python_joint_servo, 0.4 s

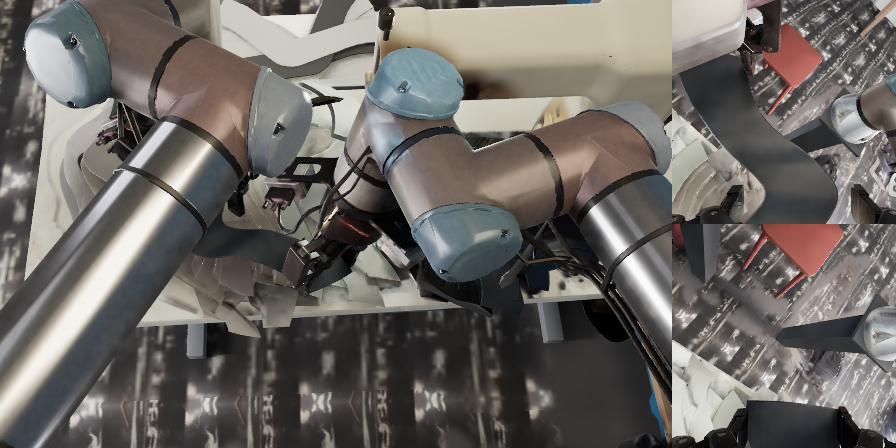R joints 108 -96 107 -92 -69 -20, 309 35 263, -24 29 -93, -55 74 38, 70. L joints 58 -88 92 -67 -103 -71, 359 171 298, -49 5 -87, -58 72 37, 85. Camera 77 29 1011, 37 -2 -93, -4 -100 0
right.servo_j([1.882, -1.680, 1.875, -1.610, -1.211, -0.342])
right.gripper.move(0.070)
left.servo_j([1.016, -1.535, 1.605, -1.161, -1.792, -1.235])
left.gripper.move(0.085)

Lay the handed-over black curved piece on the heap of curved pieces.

right.servo_j([1.881, -1.681, 1.875, -1.610, -1.211, -0.343])
right.gripper.move(0.055)
left.servo_j([1.010, -1.553, 1.646, -1.188, -1.794, -1.243])
left.gripper.move(0.084)
